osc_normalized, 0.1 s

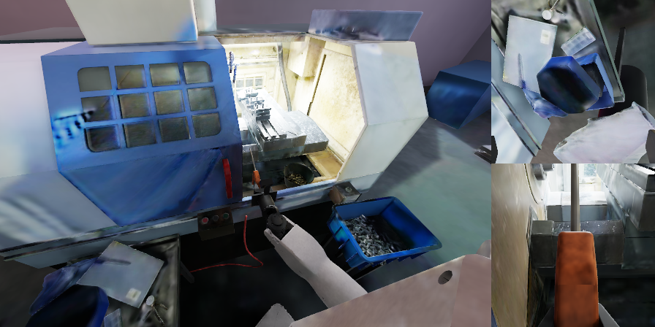R 504 -341 -4, 89 -44 -5, -45 -89 -3, 21. L 281 312 205, 34 -5 -94, -64 72 -27, 89. Base. Head -41 43. Camera 184 7 554, 55 -48 -69, -66 -75 0

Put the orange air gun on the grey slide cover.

[-0.004, -0.126, 0.049, 0.081, 0.004, 0.012, 1.00, 0.000, 0.000, 0.000, 0.000, 0.000, 0.000, -0.99, 0.000, 0.000, 0.000, 0.000, 0.000]
